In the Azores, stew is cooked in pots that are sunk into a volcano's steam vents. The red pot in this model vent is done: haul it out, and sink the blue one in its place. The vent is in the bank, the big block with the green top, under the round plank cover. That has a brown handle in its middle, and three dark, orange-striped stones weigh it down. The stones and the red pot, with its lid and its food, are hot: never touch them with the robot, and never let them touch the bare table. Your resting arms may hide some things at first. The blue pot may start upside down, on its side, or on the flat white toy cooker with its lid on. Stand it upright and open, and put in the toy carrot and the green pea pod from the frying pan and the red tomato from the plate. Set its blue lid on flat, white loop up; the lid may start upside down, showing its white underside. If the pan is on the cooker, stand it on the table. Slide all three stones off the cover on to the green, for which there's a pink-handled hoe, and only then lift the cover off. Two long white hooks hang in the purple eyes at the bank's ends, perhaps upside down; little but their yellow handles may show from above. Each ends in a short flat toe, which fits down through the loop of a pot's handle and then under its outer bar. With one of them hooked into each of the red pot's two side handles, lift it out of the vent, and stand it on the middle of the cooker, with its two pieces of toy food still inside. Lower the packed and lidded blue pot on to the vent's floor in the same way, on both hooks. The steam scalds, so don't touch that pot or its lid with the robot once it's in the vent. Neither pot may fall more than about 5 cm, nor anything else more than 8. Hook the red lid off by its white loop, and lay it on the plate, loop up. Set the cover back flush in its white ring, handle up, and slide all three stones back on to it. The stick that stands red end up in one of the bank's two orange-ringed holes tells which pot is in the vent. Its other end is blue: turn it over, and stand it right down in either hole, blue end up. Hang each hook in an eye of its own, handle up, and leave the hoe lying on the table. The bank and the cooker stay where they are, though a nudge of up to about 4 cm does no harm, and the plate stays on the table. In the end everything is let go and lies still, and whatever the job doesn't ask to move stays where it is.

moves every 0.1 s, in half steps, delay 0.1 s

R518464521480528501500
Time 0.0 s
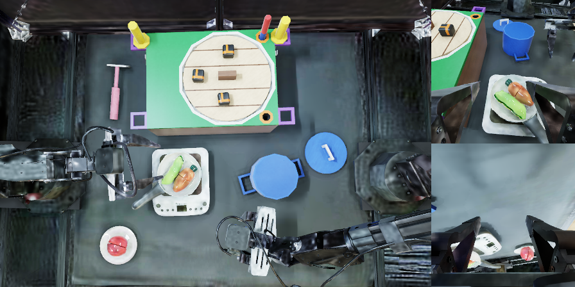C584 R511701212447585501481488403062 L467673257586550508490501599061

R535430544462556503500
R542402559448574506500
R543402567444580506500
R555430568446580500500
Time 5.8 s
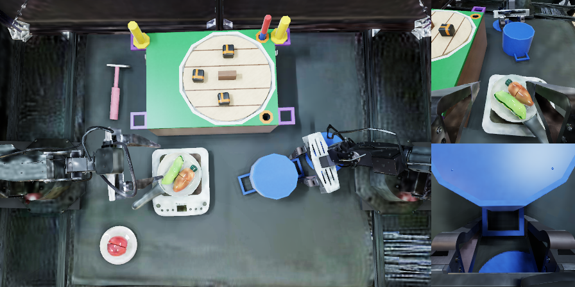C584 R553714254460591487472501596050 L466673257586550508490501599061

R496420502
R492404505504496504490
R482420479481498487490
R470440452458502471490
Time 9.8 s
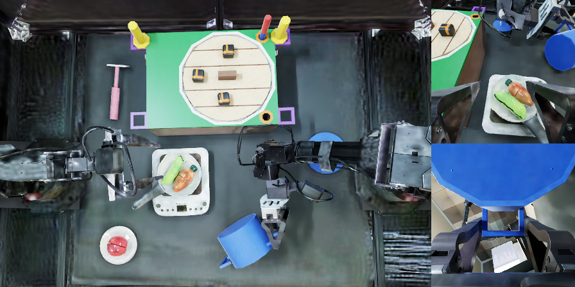C584 R535688210514516402534592520050 L466674257586550508490501599061

hold
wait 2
R500510500498502502490
R502522498
R504532498498502502490
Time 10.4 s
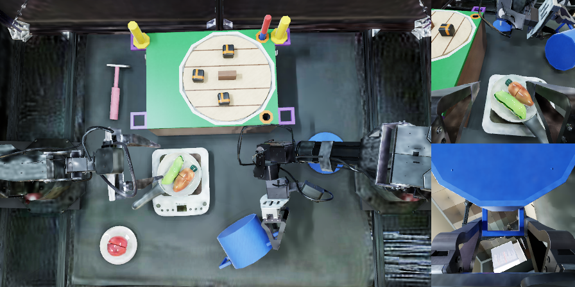C584 R535688210513516402533592520050 L466674257586550508490501599061

R506538496498502502490
R506530498
R506520498
R506514498
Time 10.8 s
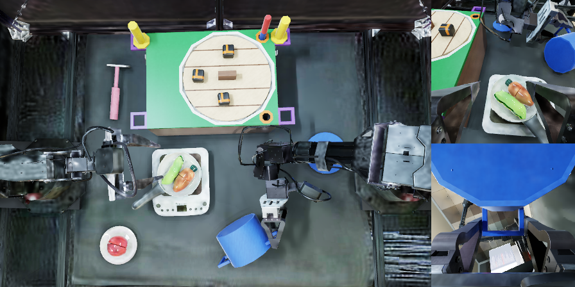C584 R535691209512516402530593518050 L466674257586550508490501599061

R506512498
R506512498500500496514
R504510500500500498512
R504506500500500498511
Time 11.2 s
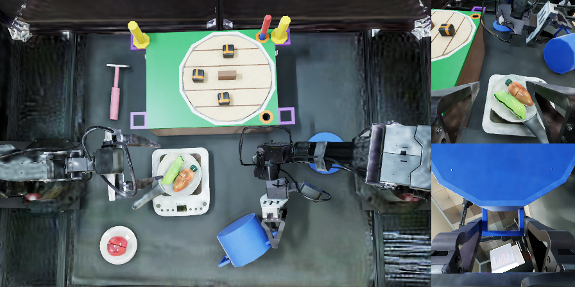C584 R535692209512515402531593518055 L466674257586550508490501599061

R502504500
R502504500
R502504500
R502504500
R501500514
R500494530
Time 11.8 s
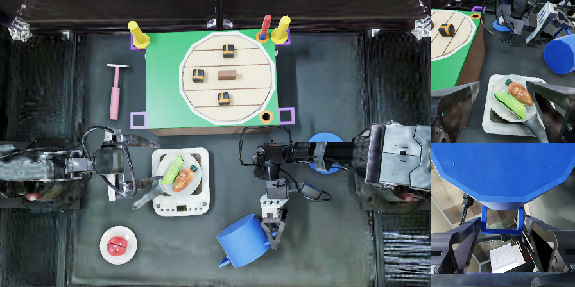C584 R535693209511515402531593518060 L466674257586550508490501599061

R497490542
R492486551
R532432520513476535468
R571378489525450570468
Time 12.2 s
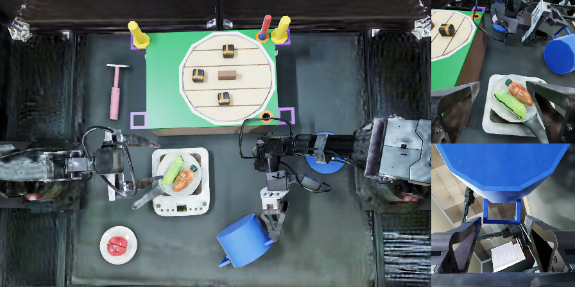C584 R536690215513516402530593519055 L466674257586550508490501599061

R614410470525428566478
R640476466523418542495
R645524483520414525500
R642532500520412521500
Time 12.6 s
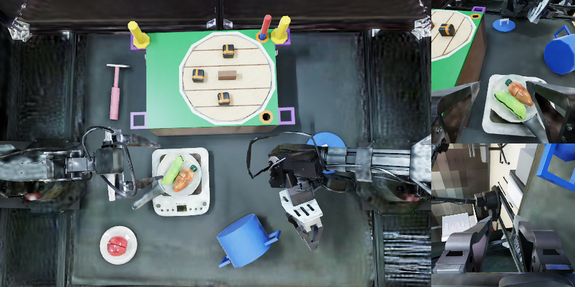C584 R555679211542537417486593534029 L466674257586550508490501599061

R630530519517408519500
R617526532515406517500
R596524545513404515500
R578520554513406513500
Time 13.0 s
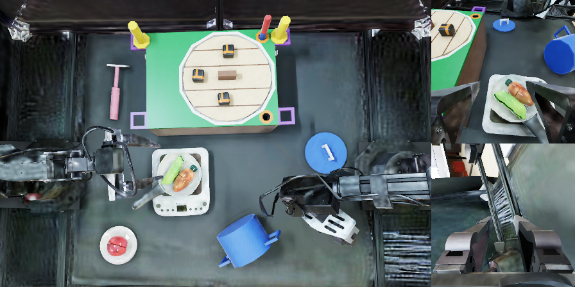C584 R574684213570549448460587528029 L466674257586550508490501599061

R554518560511406511500
R537514566511404509500
R511510565513404507500
R491506563515404507500
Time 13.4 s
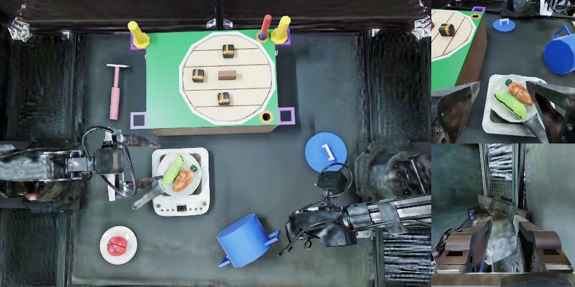C584 R586687223583556503444583500029 L466674257586550508490501599061

R464504553514404505500
R445500546516402503500
R422494532518404503500
R407490519520404503500
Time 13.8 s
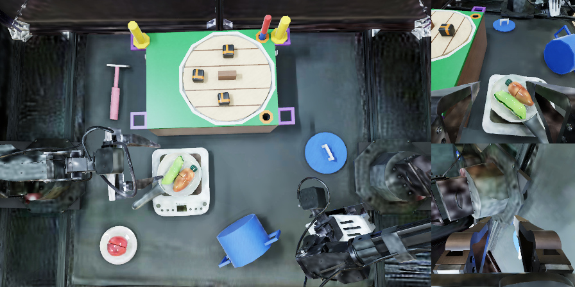C584 R582687231569556545448582477029 L466674257586550508490501599061

R389484496524404502500
R378478479526406502500
R370472451530408502500
R365468434532412506500
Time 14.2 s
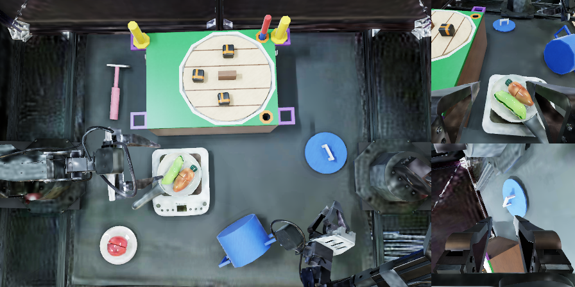C584 R563685230527546585470587461029 L466674257586550508490501599061

R369464413535420508500
R376462399535426512500
R389460386533434514500
R399458377531440516500
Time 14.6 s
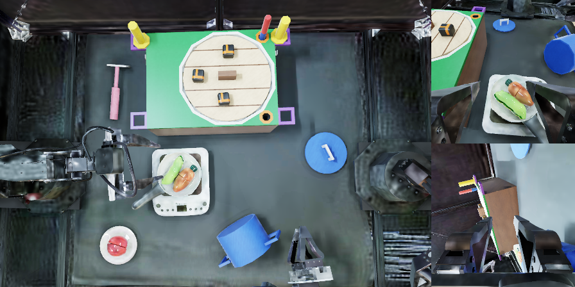C584 R545680218488531594485593468029 L466674257586550508490501599061

R412494370541444513500
R422534367551448508500
R442544422536466505500
R459530481517482507500
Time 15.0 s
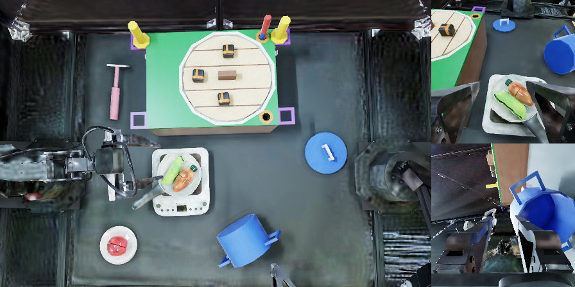C584 R530682195454505588491599490029 L466674257586550508490501599061

R462516523502494506500
R461516539500498506500
R472510530
R481502515
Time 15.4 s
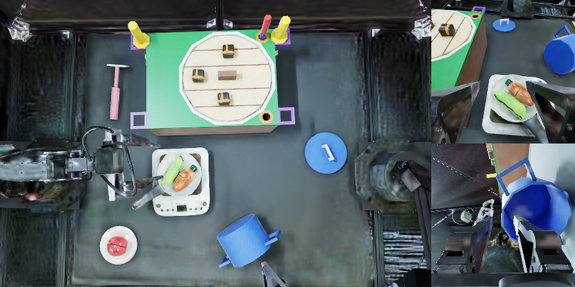C584 R525687196450501587491599494029 L466674257586550508490501599061

R488494501
R492492499498496504500
R492492499498496504500
R492492499500498506500
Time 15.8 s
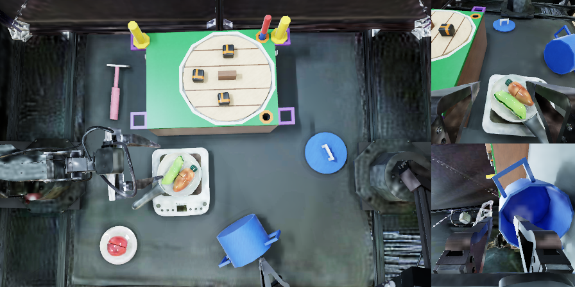C584 R524687198450501587491599494029 L466674257586550508490501599061

R490490499498498506500
R492490497498498506500
R492490497498498506500
R492490497498498506500
R490490499498498506500
R492490497498498506500
R492490497498498506500
R492490497498498506500
R492490497498498506500
R492490497
R492490497
R492490497
R492490497
R494492496
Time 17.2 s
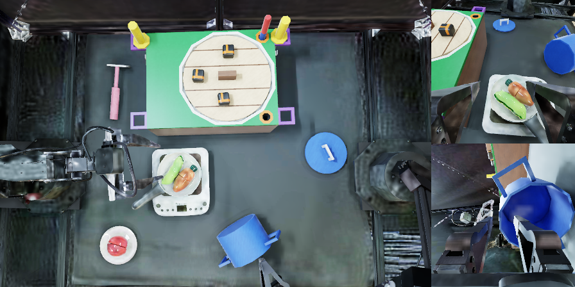C584 R524687198450500586489599494029 L466674257586550508490501599061

R496496498
R496496500
R496496500
R496496500
R496496500
R485496517500498500500
R473496536502498498500
R466496553502498496500
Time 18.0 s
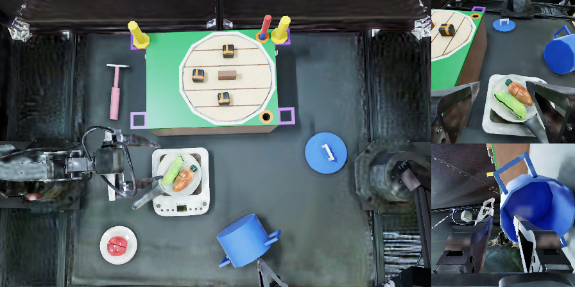C584 R522687198448499586489599494029 L466674257586550508490501599061

R464490557
R477490538
R491490517
R500492504
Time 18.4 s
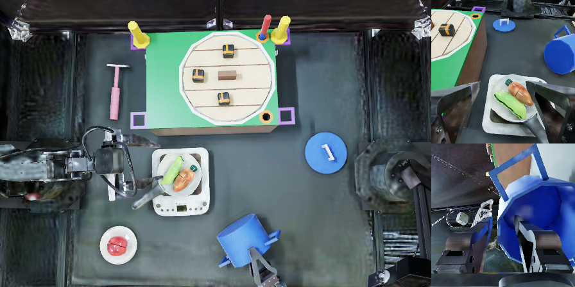C584 R517687206449499586491599495029 L466674257586550508490501599061

R502492500
R502492500500498500471
R502492500500498500471
R502492500500498500484
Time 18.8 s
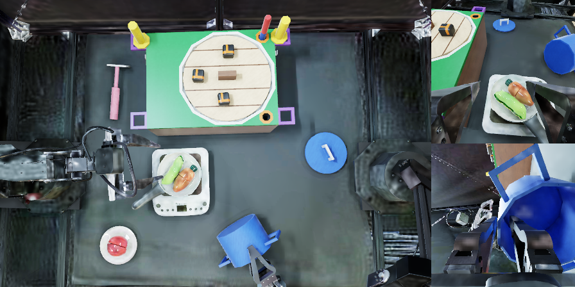C584 R517687206449499586490599495010 L466674257586550508490501599061

hold
hold
hold
R504480500
R504458498
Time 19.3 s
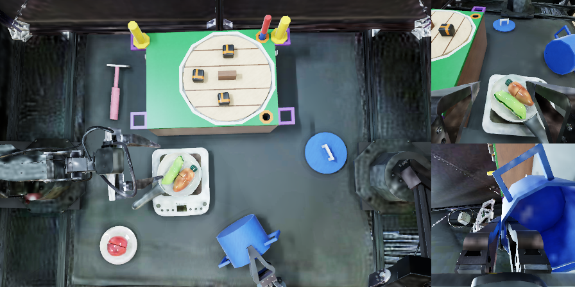C584 R517686206448499585490599495003 L466674257586550508490501599061

R504432498
R504416498
R505426510476510500498
R506444522454520499498
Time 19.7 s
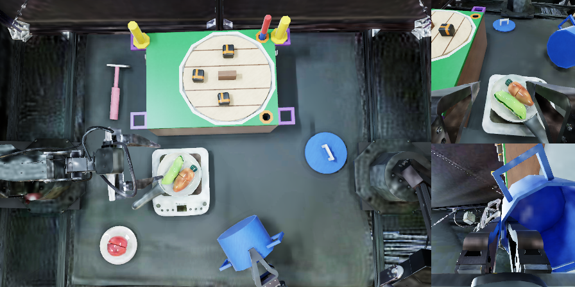C584 R517677207449501586492599494003 L466674257586550508490501599061

R504458532438528498498
R501462540434532499498
R501466540432532499498
R501470536432532499498
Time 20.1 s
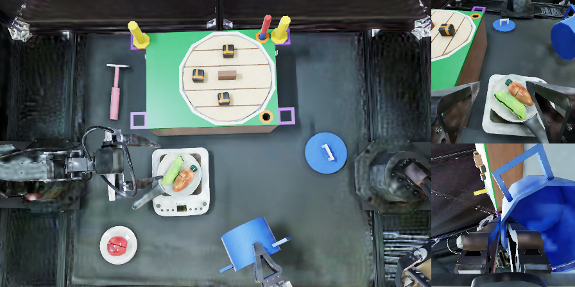C584 R519671212463532587491592462003 L466674257586550508490501599061

R500478534432532499498
R500484534432532499498
R500492532432532499498
R498496530432532501498
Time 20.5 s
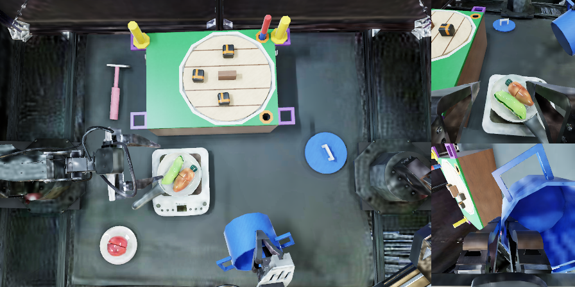C584 R520668219480565573483572432003 L466674257586550508490501599061

R498508530432532501498
R500518530432532501498
R502538530432532499498
R502550530432532497498
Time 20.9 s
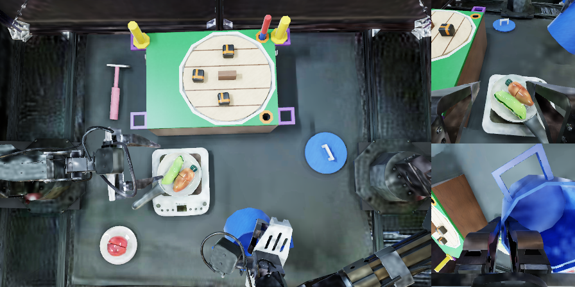C584 R521671225492589545469540414003 L466674257586550508490501599061

R500560528438528497498
R500568524442526498498
R499574516456520499498
R497576510468514500498
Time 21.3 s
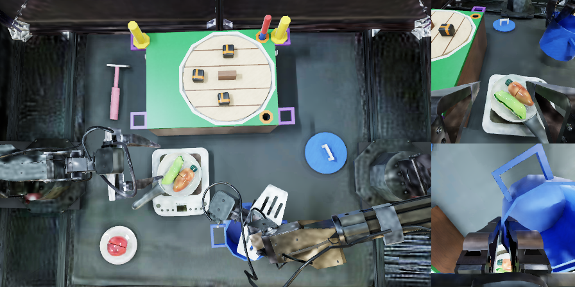C584 R521681230500599515455513411003 L466674257586550508490501599061

R496574502482506501498
R498576496492500501498
R498554496
R498530498
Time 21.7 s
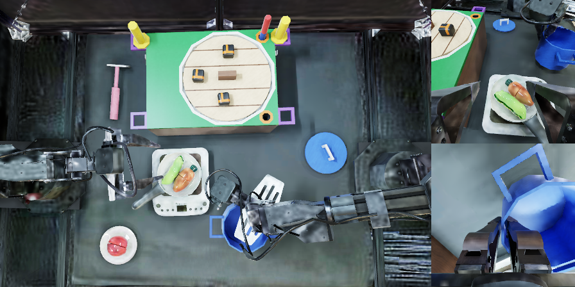C584 R521692231499600502449501414003 L466674257586550508490501599061

R498514498
R498510498
R498510498
R498510498
R498510498
R498510498
R498510498
R498512498
R498510498
R498510498
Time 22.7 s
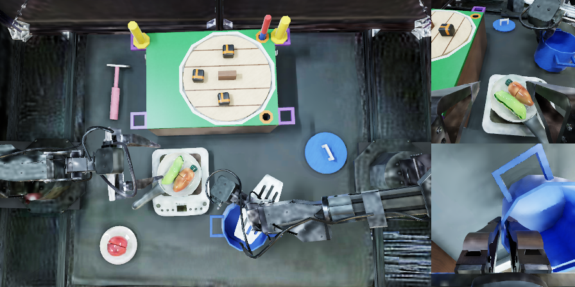C584 R521695231499600502450501414003 L466674257586550508490501599061

R498506496
R498506498
R498502500
hold
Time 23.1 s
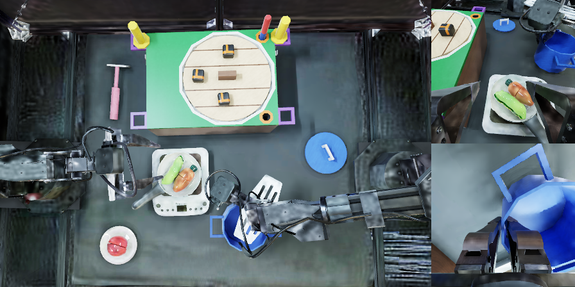C584 R521696231499600501450501413003 L466674257586550508490501599061

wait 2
R496518498
R492536499502498498498
R494530498
R498516500
R498504500 L507524487489498517480
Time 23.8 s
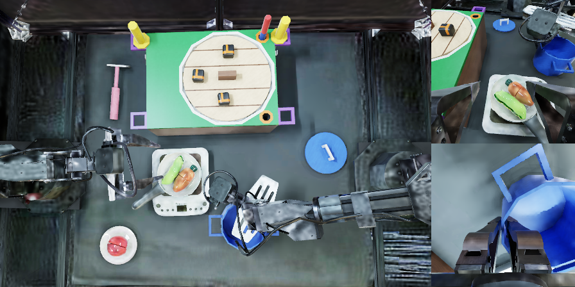C584 R520700231500600502451502413003 L466674257586550508490501599061

L512550477480498534480
R498502500502500502519 L518560469473492546488
R498502500502500502519 L519560461470490552500
R500472498500498502515 L519558463468482558500
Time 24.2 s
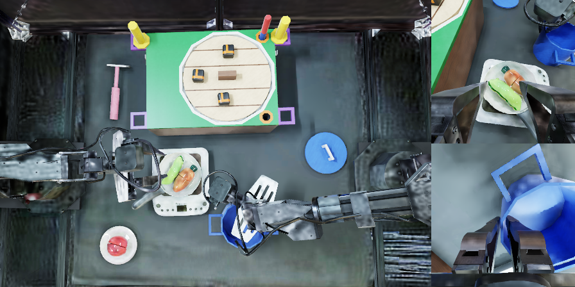C584 R520700231500600502451502413012 L468683255573568505484510598042

R502446498 L517554465468476562500
R498420496 L516540471473468564500
R494408494 L516530475477464566500
R527408480501474512500 L517512483484458561500
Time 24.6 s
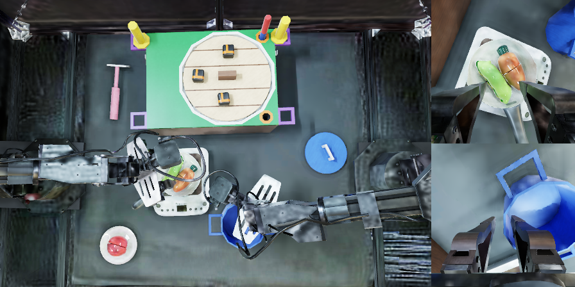C584 R521695231502600503451503413020 L469692251546589500465518592042

R560410466503448518500 L519502489490456559500
R585412454504432524500 L522490492496456552500
R595420451504428524500 L524482494499458548500
R595422455502428524500 L516482495502474530500
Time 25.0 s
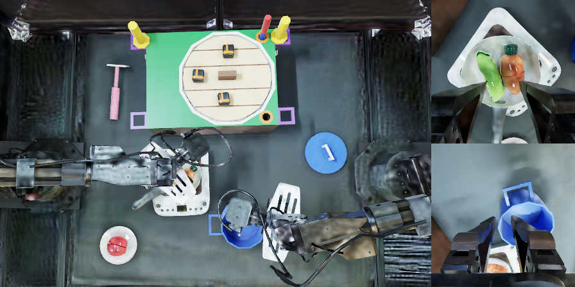C584 R531678226491600503479501402020 L473695249506600501432504573042

R595426455500428524500 L510482493501490512500
R595428455498428524500 L506486494
R597430455496430522500 L504486494
R597430455491430521500 L503488492
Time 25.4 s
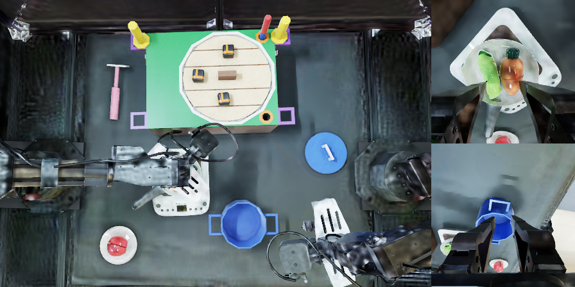C584 R547664218476597495524501403020 L474694250496600501426496568042

R597432453489428519500 L503486492
R562458469493454511500 L503486492
R529486484496480502500 L503486492
R506504496 L503486492
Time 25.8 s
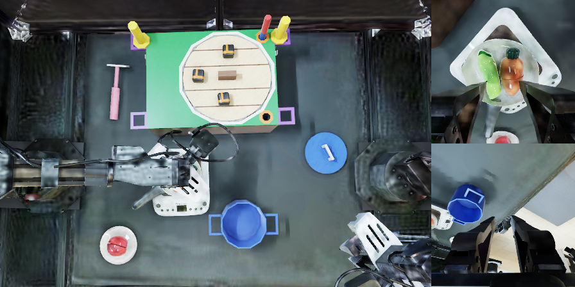C584 R561653211469593480557501418020 L474694250496600501426496568042

R502508498 L503486492
R500506498 L504486494
R500506498 L502488494
R498506498 L502488496
R498506498 L504486496
R498506498 L502488496
R498506498 L504488496
R498506498 L502490496
R498506498 L502488496
R498506498 L502488496
R498506498 L502488496
R498504498 L502488496
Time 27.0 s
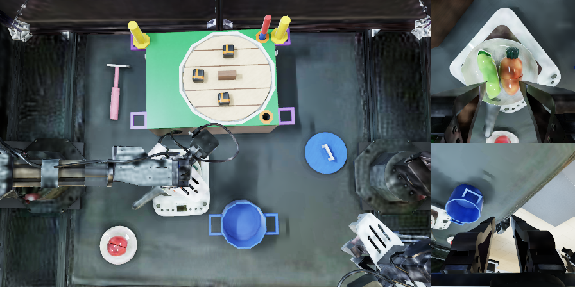C584 R562653211470593480558501418020 L474694249496600501426496568042

L502490496
L502490496
L502490496
L502490496
L502490496
L502490496
L502490498
L502490498
L502492498
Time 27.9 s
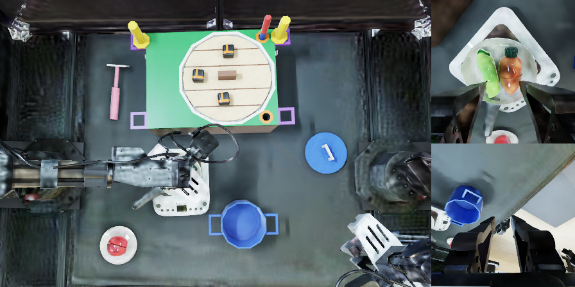C584 R562654211471594480558501418020 L475693249496600501426497568042

L502494498
hold
hold
hold
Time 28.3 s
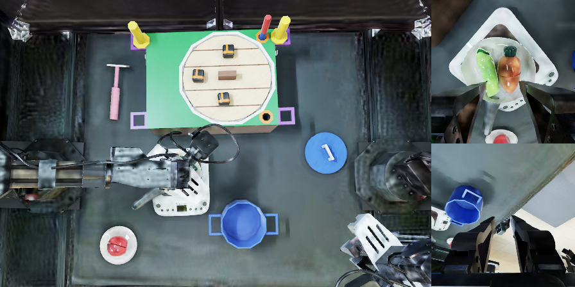C584 R562654211471593480558501418020 L475693249497600501426497568042

hold
L502522500
L504546500
L502568498
L496582496
L492560497
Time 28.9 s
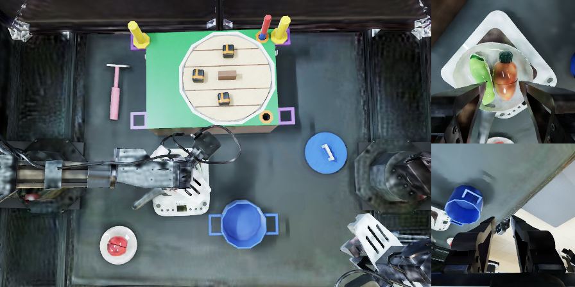C584 R562654211471593480558501418020 L477697248501600501426500568042

L484550499501500508500
L474544506501498512500
L482526507501498508500
L486520507500500506460
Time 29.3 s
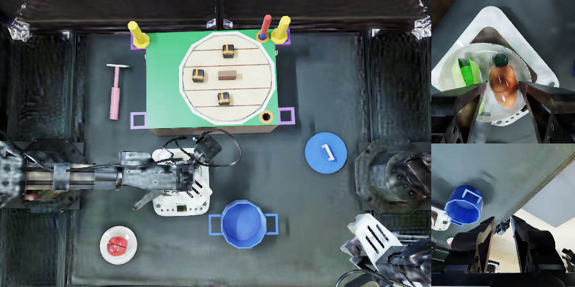C584 R562654211471593480558501418020 L477701247501600501427500568042

L486520507500500506460
L486520507500500506464
L486520507500500506465
L486520507500500506465
L488506507500498506490
L490492507500498506490
L490480507
